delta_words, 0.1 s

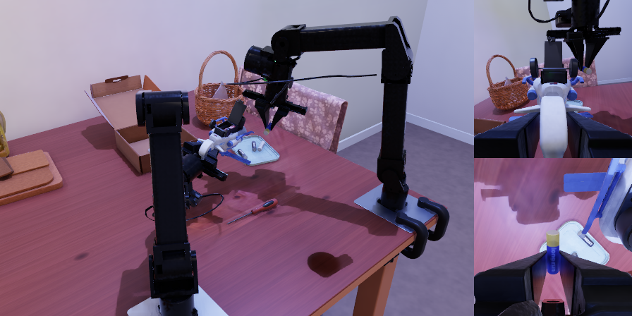R 87 485 1019, -12 98 15, -92 -16 36, 13. L -59 502 932, 52 -6 85, 84 23 -49, 24. Camera 633, 0 50 87, 100 0 0

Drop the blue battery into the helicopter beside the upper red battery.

R left 37 up 43 near 38 tipaway 3 cw 6 tipleft 4 close 13 L right 0 tipaway 0 close 24
